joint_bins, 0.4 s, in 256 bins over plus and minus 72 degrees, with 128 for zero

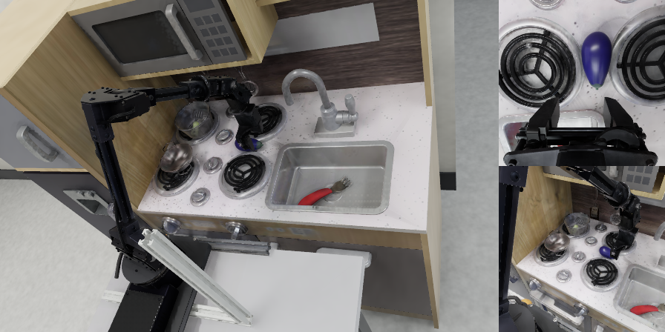R joints -14 28 10 3 53 78, 344 -80 74, -1 4 -100, 100 -9 -1, 49. Camera -206 -498 700, 53 46 -72, 26 -89 -37

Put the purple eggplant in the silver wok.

138 134 123 126 126 140 251
